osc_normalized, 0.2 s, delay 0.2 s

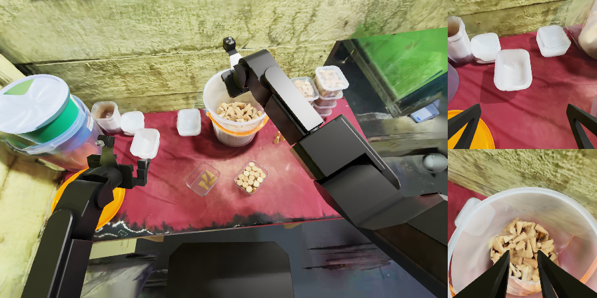R 680 -10 218, 52 23 -82, 47 -88 4, 32. L 471 287 145, 78 -11 -61, -14 -99 -1, 98. Base. Camera 218 24 654, 49 0 -87, -1 -100 0

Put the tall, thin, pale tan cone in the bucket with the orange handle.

[-0.350, -0.011, 0.026, 0.023, -0.053, 0.011, 0.21, 0.000, 0.000, 0.000, 0.000, 0.000, 0.000, -1.00, 0.000, 0.000, 0.000]
